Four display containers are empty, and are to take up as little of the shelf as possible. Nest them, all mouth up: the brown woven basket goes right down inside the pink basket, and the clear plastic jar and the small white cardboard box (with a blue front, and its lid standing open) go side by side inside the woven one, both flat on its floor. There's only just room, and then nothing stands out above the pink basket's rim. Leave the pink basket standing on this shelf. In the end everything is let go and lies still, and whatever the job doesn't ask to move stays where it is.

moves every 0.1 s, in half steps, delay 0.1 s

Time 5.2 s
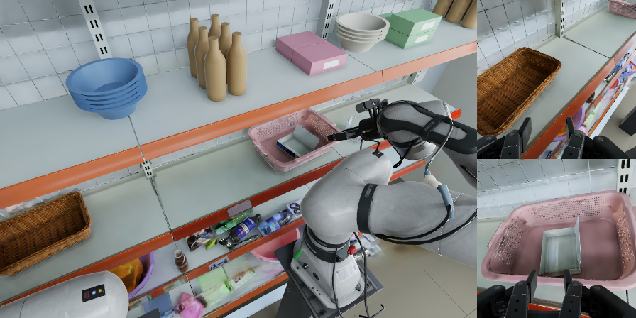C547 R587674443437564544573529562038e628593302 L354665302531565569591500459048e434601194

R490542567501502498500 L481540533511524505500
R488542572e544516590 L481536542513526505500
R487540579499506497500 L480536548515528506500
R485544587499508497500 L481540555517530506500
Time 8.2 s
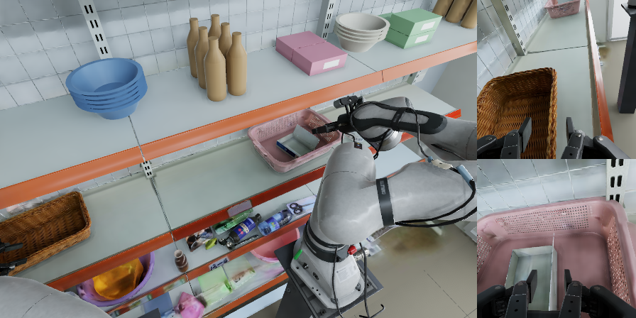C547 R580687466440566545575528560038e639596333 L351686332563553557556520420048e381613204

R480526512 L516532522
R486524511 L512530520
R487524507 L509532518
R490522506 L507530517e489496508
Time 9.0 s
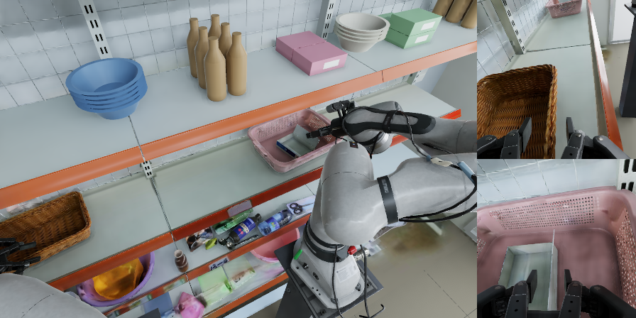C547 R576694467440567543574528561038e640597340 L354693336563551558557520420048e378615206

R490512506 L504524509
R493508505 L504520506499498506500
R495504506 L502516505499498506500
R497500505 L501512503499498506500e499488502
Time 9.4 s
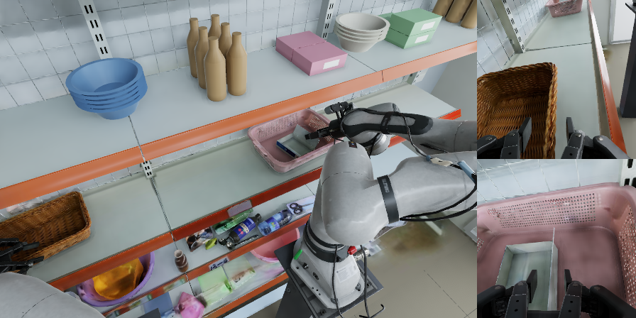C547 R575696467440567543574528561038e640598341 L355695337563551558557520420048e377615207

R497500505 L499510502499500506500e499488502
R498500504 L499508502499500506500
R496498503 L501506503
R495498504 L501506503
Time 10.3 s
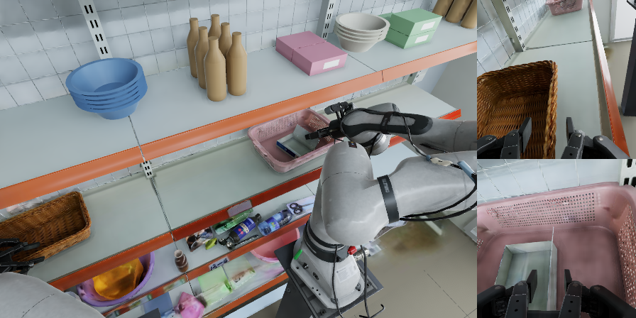C547 R575696468440567543574528561038e640598341 L355695337562552558557521421048e377614207

R495498504
R496498503
hold
hold
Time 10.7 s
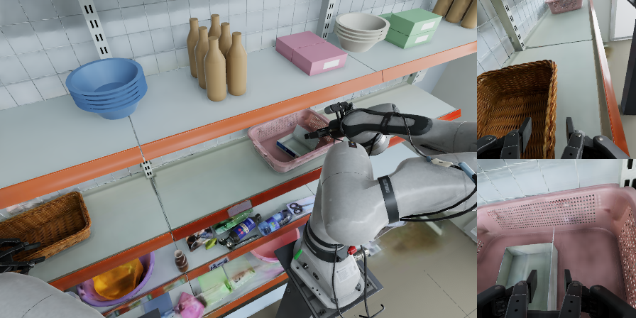C547 R575696468439566544574528561038e640599341 L355696337562553558557521420048e377614207

hold
hold
hold
hold
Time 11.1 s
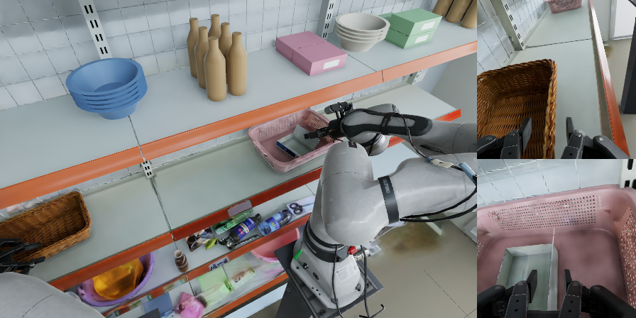C547 R574696468439566544574528561038e640600341 L355696337562553558557521420048e377613207

hold
R501500498500500500462 L499500502498500499460
R501500498500500500462 L499500502498500499460
R501500498500500500466 L499500502498500499460
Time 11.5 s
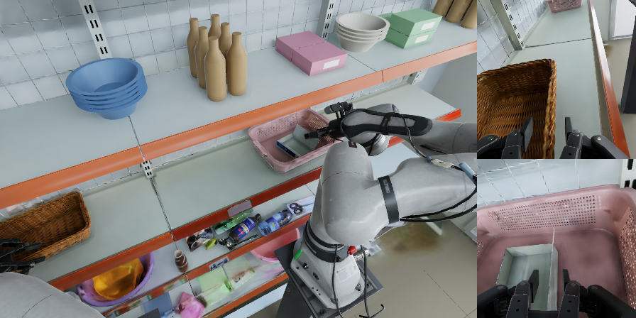C547 R574696468439566544574528561028e640600341 L355696337562553558557521420039e377613207

R501500498500500500477 L500500500498498499467
R501500498500500500487 L500500500498498499477
L500500500498498499487
L500500500498498499489
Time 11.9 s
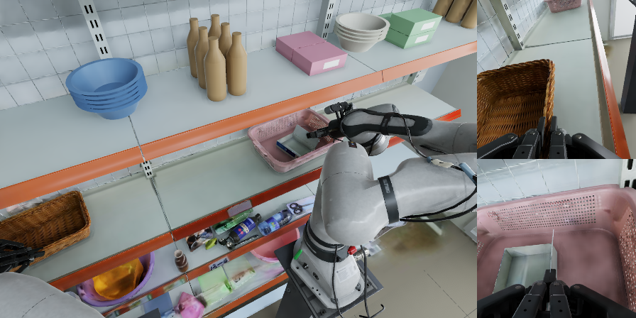C547 R574696468439566544574528561003e640600341 L355696338562553558556521420011e377613207

L500500500498498499489
L500500500498498499489
hold
hold
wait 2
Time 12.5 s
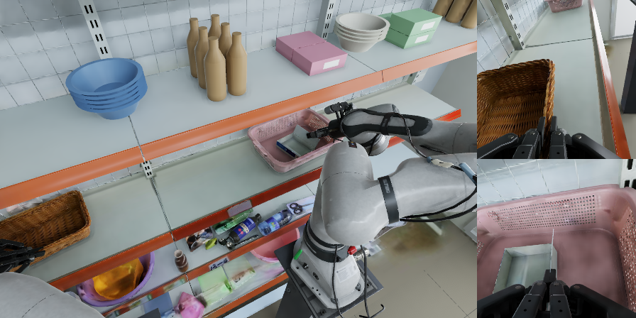C547 R575696468439566544574528561003e640600341 L355696338561553558557521420011e377613207

R505476498 L499484497507500504490
R509452500501500503497 L499468497513500509490
R519428503504500506497 L517440471514500521490
R521414502503500511497 L535414446512502529490
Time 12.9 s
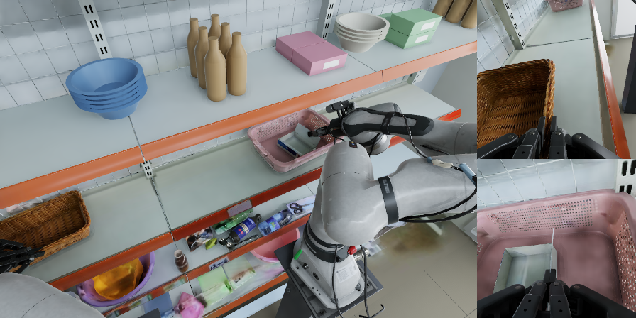C547 R577692470439565546575527561003e640599338 L355695337560554559557523421011e381612205

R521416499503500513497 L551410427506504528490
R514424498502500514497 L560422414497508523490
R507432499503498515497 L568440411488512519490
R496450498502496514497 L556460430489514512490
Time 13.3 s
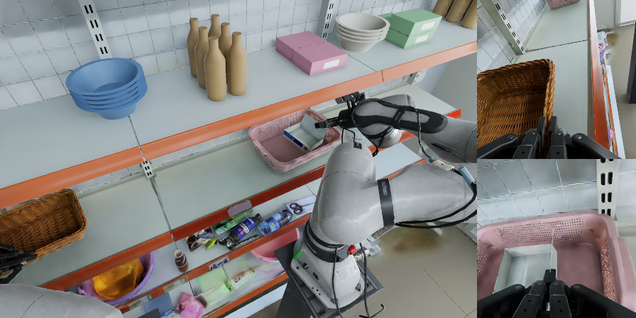C547 R582681470439562549576528559003e640599332 L361683327553560560555529422011e395605198

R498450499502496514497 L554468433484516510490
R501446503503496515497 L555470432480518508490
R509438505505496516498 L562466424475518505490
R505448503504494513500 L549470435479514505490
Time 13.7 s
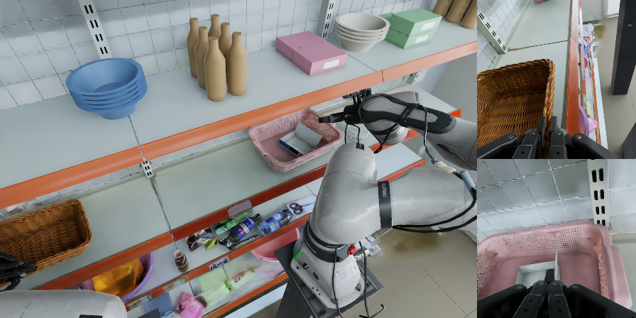C547 R584675471437558551575531558000e640601327 L368680318553568550549523416011e407597197

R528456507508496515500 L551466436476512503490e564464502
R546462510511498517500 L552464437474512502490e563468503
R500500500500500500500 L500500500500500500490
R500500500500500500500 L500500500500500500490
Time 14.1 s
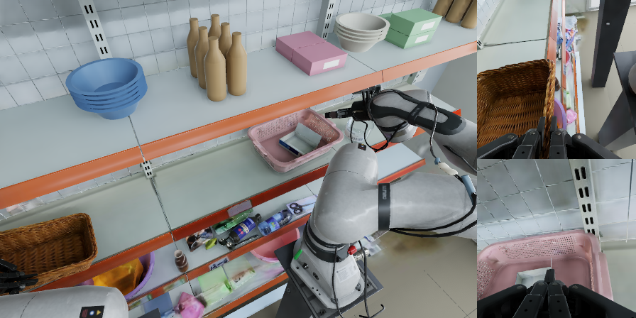C547 R591671472436554554576531557000e640604324 L374677310553575540546514412011e414591197

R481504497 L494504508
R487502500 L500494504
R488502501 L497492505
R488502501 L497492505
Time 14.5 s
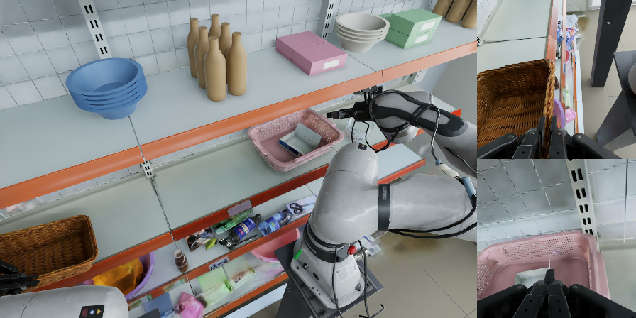C547 R590671472436554554575532558000e640605324 L374679310553574541548514413011e414590198

R486518497497490496530 L497492505
R483536494495482497530 L497492505
R474556493493478492526 L497492505
R471566496490478488516 L497492505
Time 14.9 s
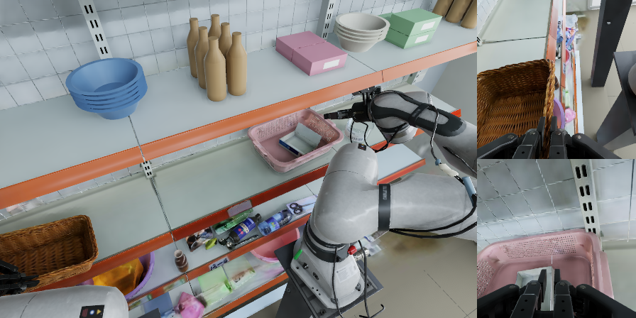C547 R588674471434555551573532560023e640605326 L374679310553574541548514413011e414590198

R470562501489480486506 L496492503
R475554501489482486500 L496492503
R485544499489484486500 L497492501
R490536497489490486500 L497492501
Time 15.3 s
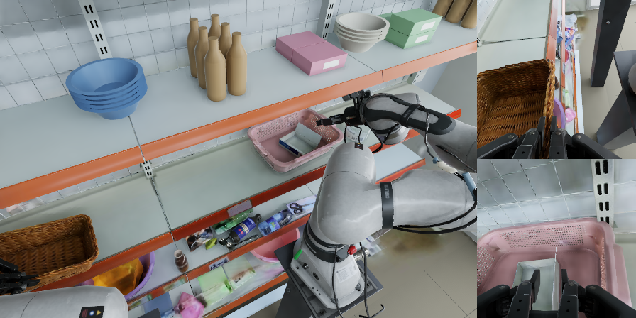C547 R583682472433559545570531565030e641605332 L374679311553574541547514413011e413590198

R495530497491492486500 L500492500
R495526497491496486500 L500492500
R495524502491498486500 L500492500
R494522504490500488500 L500492500
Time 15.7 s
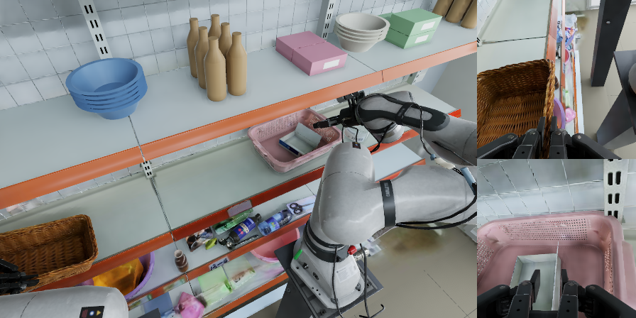C547 R581685472434563541569529566030e641602336 L373679311553574541547514413011e413591198

R491522504490502488500 L500492500
R494518504492502489500 L500492500
R498514504493502492500 L501494498
R502508501495502493500 L503496499
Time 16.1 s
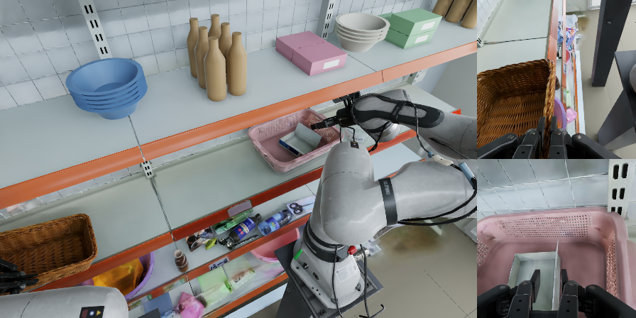C547 R579687472436566540570528566030e641600339 L373678311553574541547515413011e413591197

R504506500496502495500 L503496499
R505506498496502495500 L504498497
R503506499 L502500496
R503506499 L502500496
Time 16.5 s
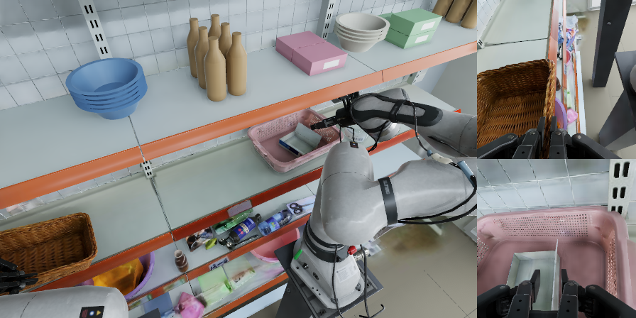C547 R580687472437567539570527566030e640599339 L373678311553574542547515413011e413592197

R503506499 L502500496
R503504499 L502500496
R503504499 L502500496
R500504500
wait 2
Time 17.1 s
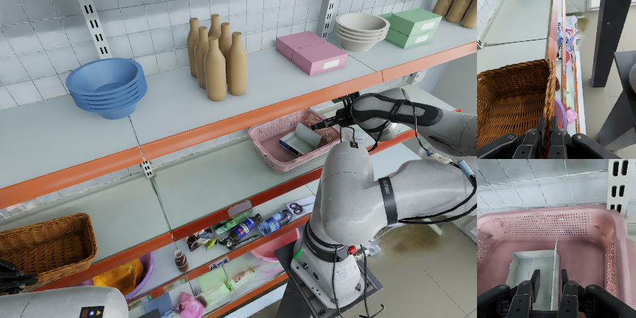C547 R580687472437567539571527565030e640599340 L373678311554574541546515413011e413592197

hold
hold
hold
hold
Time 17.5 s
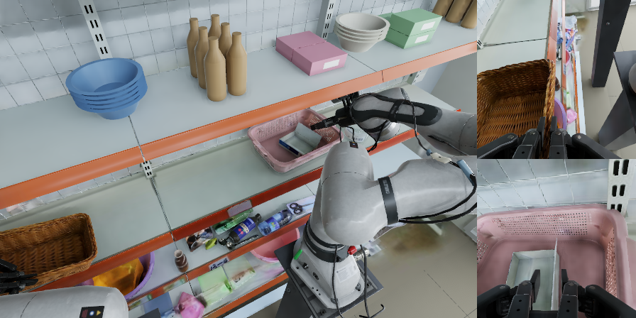C547 R580687472438568539571528565030e640598340 L373678311554574541546515413011e413592197

hold
hold
hold
hold
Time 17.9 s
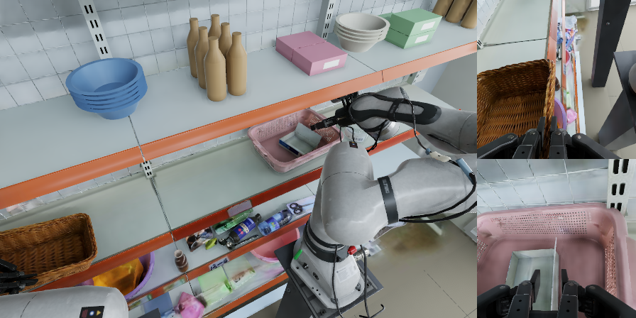C547 R580687472439569539571527565030e640597341 L373678311554574541546515413011e413592197

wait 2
R495512502501502503500
R490522502501504503500
R489524503
R487524504
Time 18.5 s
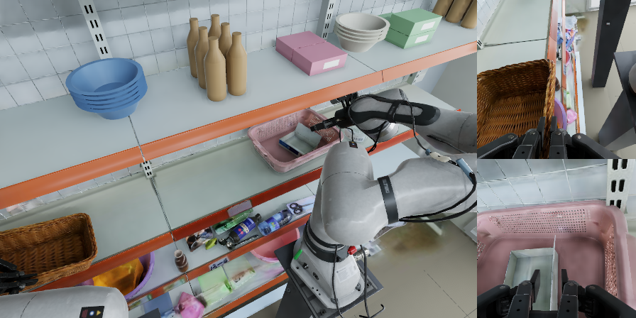C547 R579690472439569540572528564030e640597342 L373678311554573541546515413011e414592197

R486520506
R487518507
R487516507
R490512506
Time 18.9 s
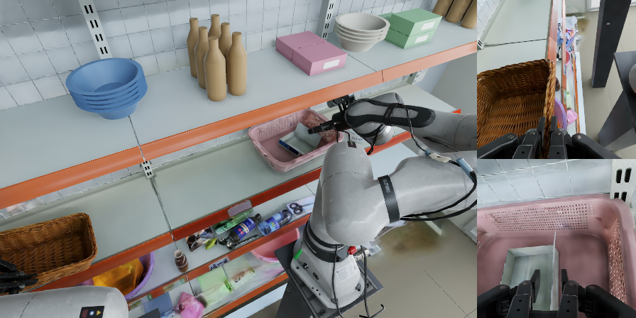C547 R578693472439569540572528563030e640598343 L373678311554573542547515413011e414592197

R492512507
R492512507
R491514509
R494510508
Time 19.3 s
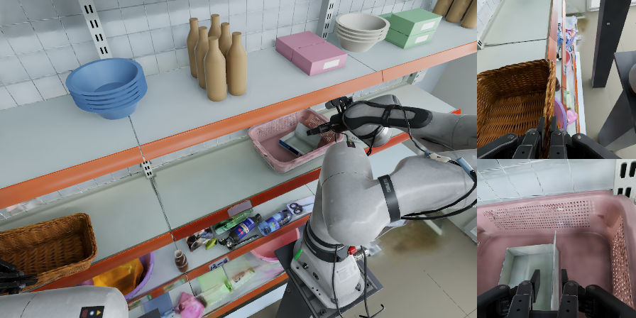C547 R577695472439569539572527563030e640598345 L373678311554573542547515413011e414592197

R494506508
R495500509
R498500508
R498500508
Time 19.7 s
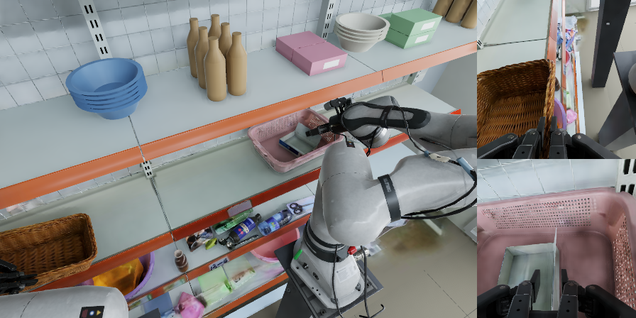C547 R576696472439569539572527563030e640599346 L373678311554573541546515413011e414592197

R498500508
R498500508
R498500508
R498498508
R498498508
R499500506
R499500506
R500500504
R500500504
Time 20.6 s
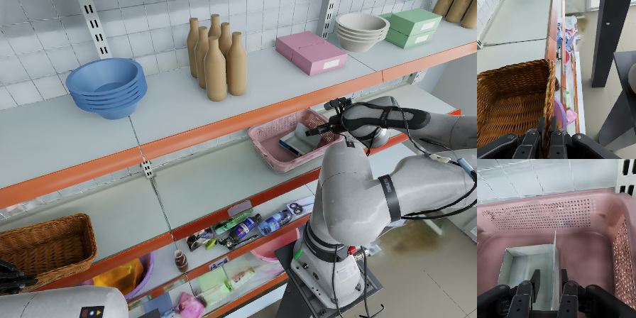C547 R576696473439569540572528563030e640599346 L373678311554573541546515413011e414592197

R500500504
R500500504
R500498504
R500500504
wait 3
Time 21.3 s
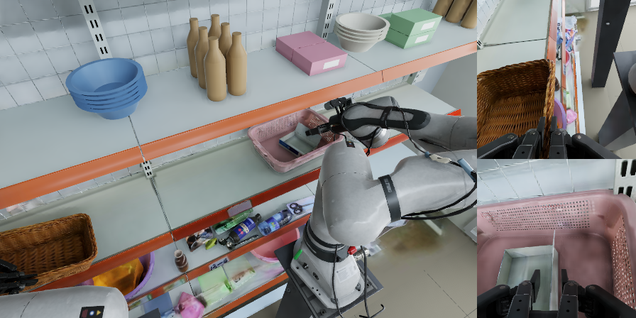C547 R576696473439568540572528563030e640600346 L373678311554573541546515413011e414592197

hold
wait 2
R499500497498500499470
R499500497498500499470
R499500497498500499474
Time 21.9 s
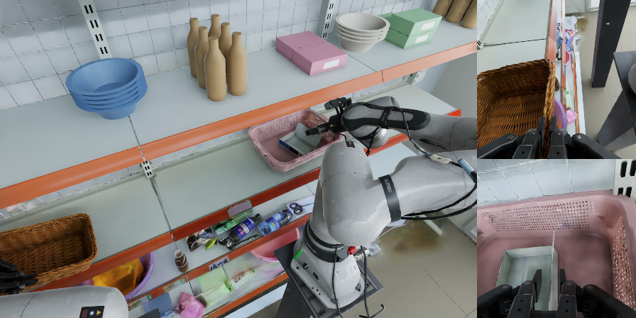C547 R576696473439568540572528563021e640601346 L373678311554573541546515413011e414592197

R501500498498500499485
R501500498498500499495
hold
hold
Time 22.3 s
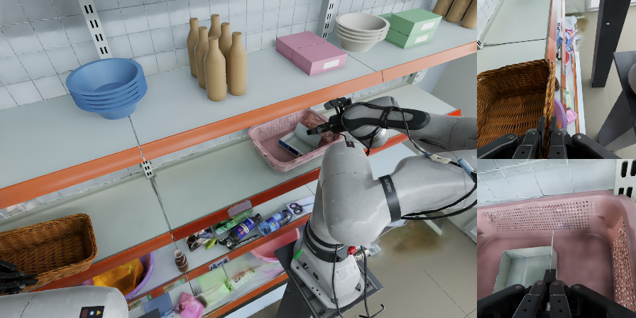C547 R576696473439568540572528563003e640600346 L373678311554573541546515413011e414592197

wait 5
R505476498502500501497 L515488483491502500490
R508454497 L530476464481504497490
R520428497508504506497 L552450437467504499490
R531414491510506512497 L567432417453504503490
R539408486511506517497 L575414419449504512490
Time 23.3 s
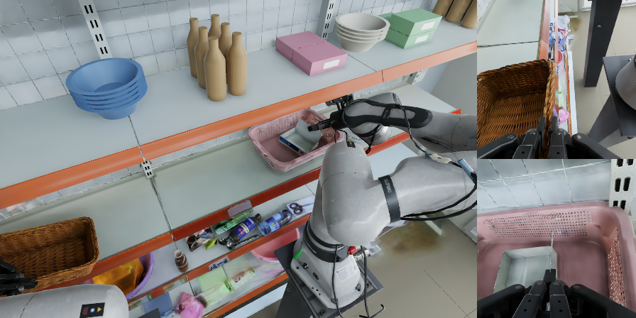C547 R577690475439567542573527563003e640600344 L378673306555576534544508410011e419589198

R536406482514506521497 L579404428449502521490e617490508
R531402484517506524497 L583398452453504530490e602522498
R524398488520504526497 L583394475460506538490
R535410493524504528497 L581408499471510539490
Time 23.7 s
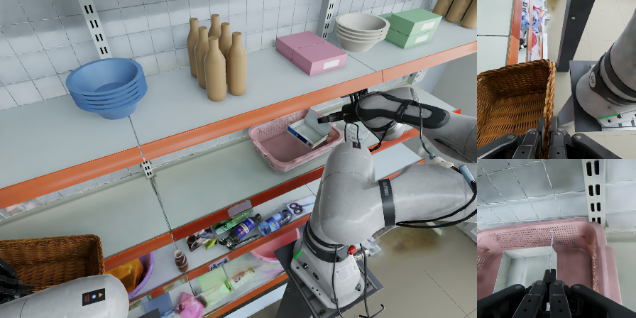C547 R586678475438562549575529559003e640601332 L391656296546588508539487409011e434584200

R548422498528504528497 L578424511481512537490
R560432501528504528497 L577438517487514534490
R572444508528504528497 L580454523493520528490
R579450513527504527497 L583464527495524522490
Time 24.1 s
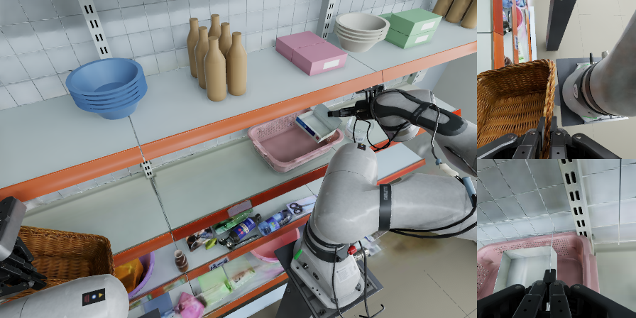C547 R596670475436552556575531558003e641608324 L403646299531595495533484407011e438588199

R584456516527506525497 L586470529497526519490
R562462514523504521497 L566478520497520514490
R562464514522504518497e500542487 L566484520499520511490
R567468514521504515497e499528493 L570488520500522509490
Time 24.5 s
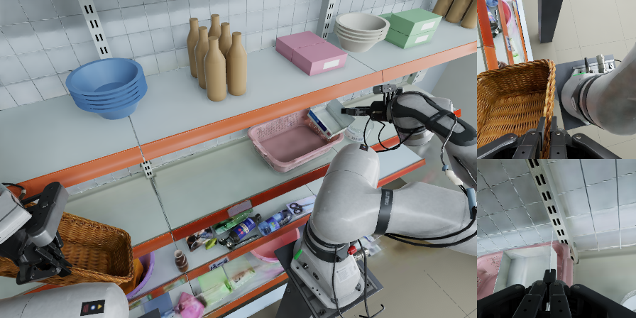C547 R607668477435544562576532557003e641616320 L413644303524597490523485404011e431590197

R579470516520504513497 L581490526500526509490
R567478510515502510497 L564492524501520507490e442482508
R568478512515504510497 L565496531502522505490e438470516
R571478516515504510497e503514508 L568498539503522504490
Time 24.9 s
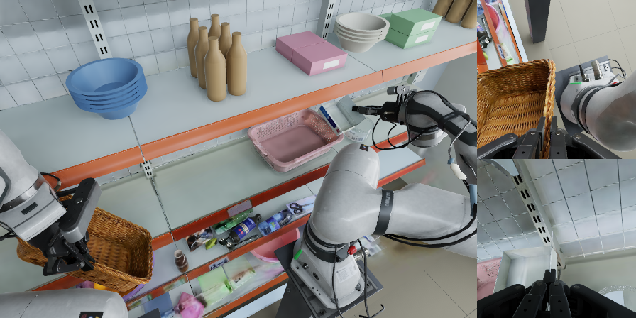C547 R620667478436538567577534554003e641618320 L426643306520597486510484402011e422587198

R579478520517506511497e504512513 L578500545504526502490
R562480518516504508497 L562500536503520504490
R553484516513502505497 L566500538504520502490
R543488513512500504497 L570500543504520500490
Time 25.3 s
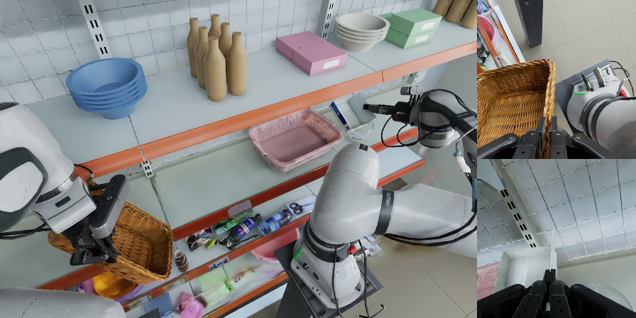C547 R631666481438533571578534552003e641619321 L436644310518597485497485401011e415582202

R543488513513500505497e503498515 L581498548506524496490
R533488510513500505497e503492515 L565496540505520498490
R520488508512500504497 L568496544506520496490
R508490502509498500497 L572494548507520495490
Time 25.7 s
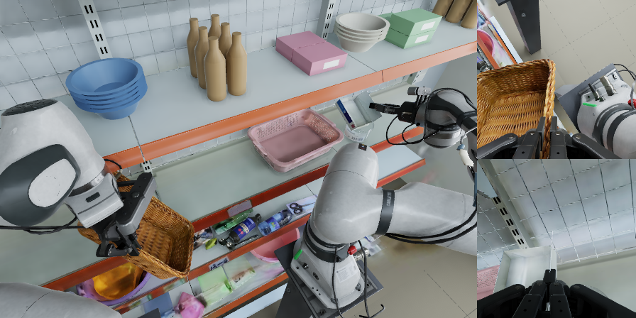C547 R636666482439530573579535551003e642619323 L446646314518597486488488402011e409575207

R500490500507496499497 L582492555511522492490
R499490497505496498497e499472506 L567492545510520494490
R499490497505496498497e499468506 L567492550511518492490
R499492497504496497497 L571490554513518488490
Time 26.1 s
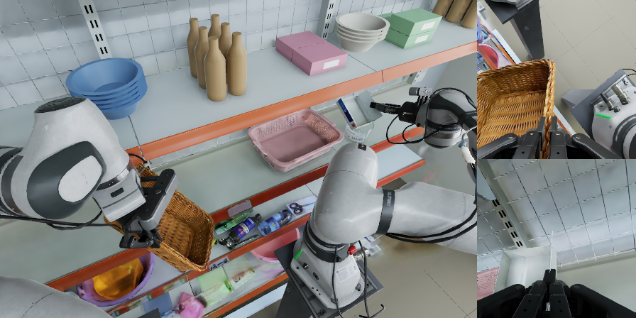C547 R637665483439529574578535551003e642619324 L456647320521597488479492403011e405568214

R500492496504496497497 L581490562517518484490
R498492495505496496497 L567490553515516488490
R498494495505496496497 L569490553516514486490
R499494493504496497497e498466504 L568488555517512484490
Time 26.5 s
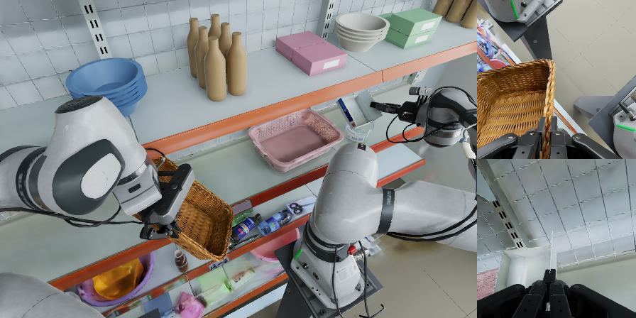C547 R637665483439528574578535552003e642617324 L467648327527596493471501404011e403561222

R498494495e497464505 L567488557518510482490
R499494493 L561488552517510484490
R500494496503496495497 L546488542513508488490
R500494496503496495497 L540486536512506490490
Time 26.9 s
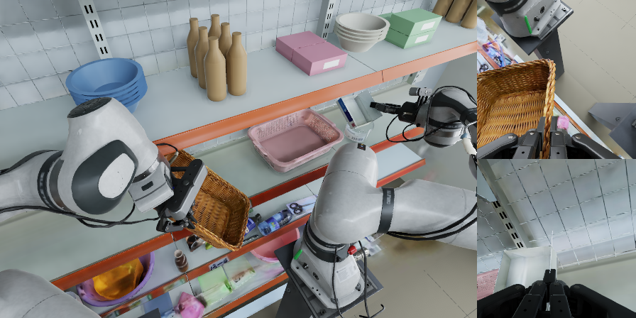C547 R637665483439528574578535552003e642616325 L475648333534594499467510406011e402557228

R500494496505496496497 L536484534510504489490
R498494495504498497497 L533482533510502489490
R498494495 L530484529510502489490e503488517
R501494494 L527484527510502489490e504490513
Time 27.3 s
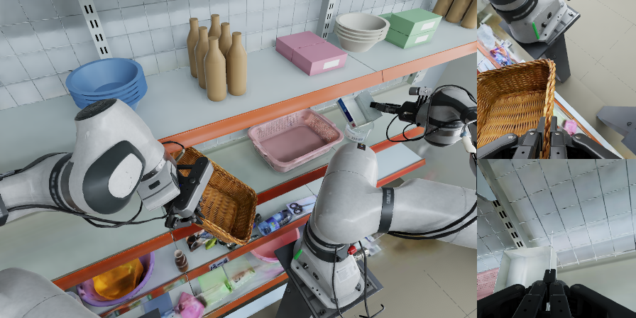C547 R637665483439529574578535552003e642615325 L478648336536593501467514407011e403555231

R500492496505498496497e498470504 L526484524509502491490
R500492496505498496497e498470504 L523484525509502491490
R498492495505496496497 L523486525508502493490
R498494495503496495497 L519486521508502493490
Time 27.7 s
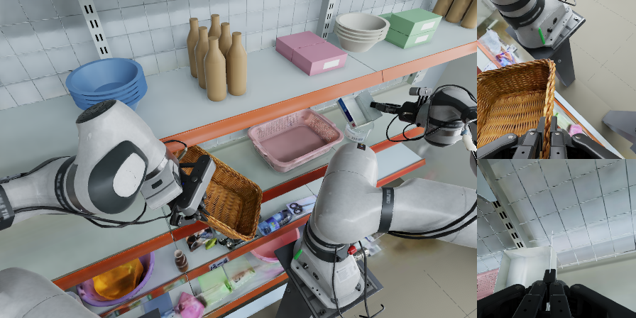C547 R637665483439528574578535552003e642615325 L481648338540592503467517407011e403554233

R498494495 L516486517507502495490
R498494495 L513484514506502496490
R498494495 L512482513506502496490
R498494495 L510482512506502496490
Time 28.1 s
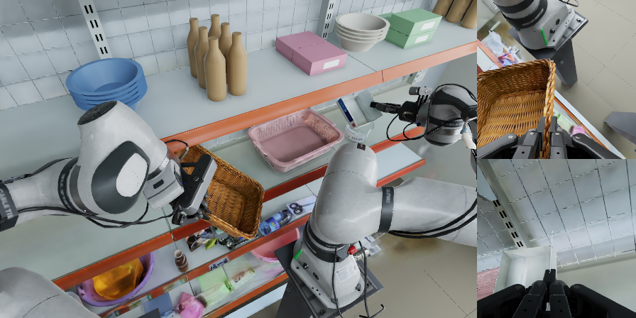C547 R637665483438529573578535552003e642614325 L482649339541591503467518407011e404553234

R498496495 L510482512506502496490
R500498496 L510482512506502496490
L510482512506502496490
L510482512506502496490
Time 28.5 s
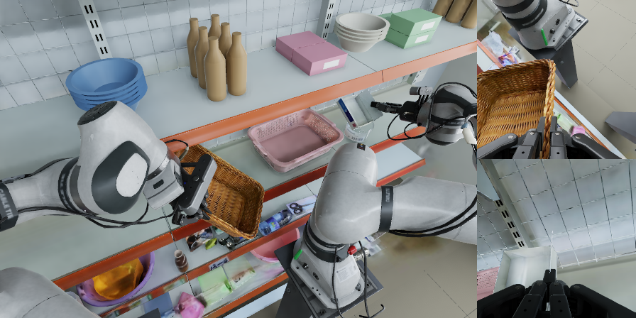C547 R637664482438529573578533553003e641612326 L482648339541591504467519407011e404553234

L509484509
L506488505
L501494503
hold
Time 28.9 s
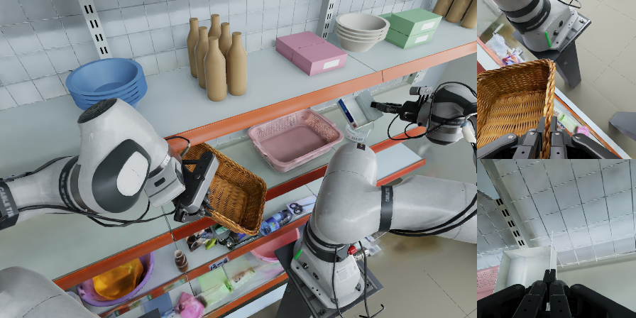C547 R637665482438529573578533553003e641611326 L484646340542591506466521408011e403553234

hold
hold
hold
hold
hold
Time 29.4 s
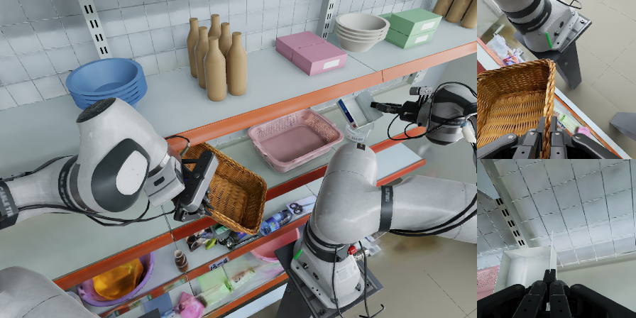C547 R637665482438529573578533553003e641611326 L483646341542591506467521408011e403553234

hold
hold
L515504514505498494490
L532506534513498488490
L553512550516496481490
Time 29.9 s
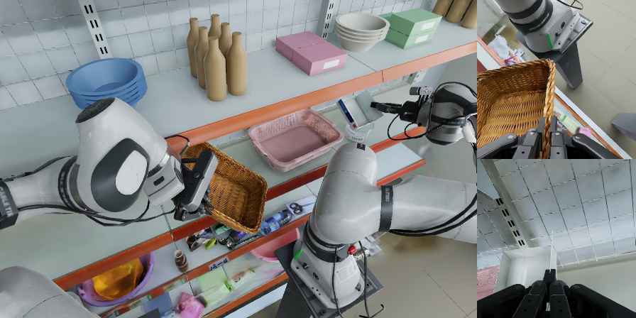C547 R637665482438529573578533553003e641611326 L485645343544589509468525409011e402552236

L567520559516496481490
L573526564514496480490
L555526551508498488490
L559528551505496491490
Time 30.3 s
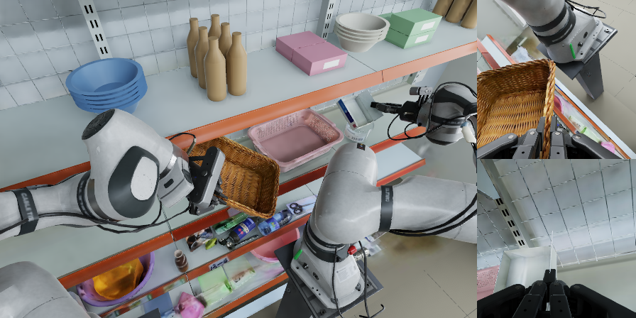C547 R637665482438529573578533553003e641611326 L494647350554582518473537411011e402548246

L567522557505494491490
L582520564505492489490
L569520553504494493490
L571526554500492496490
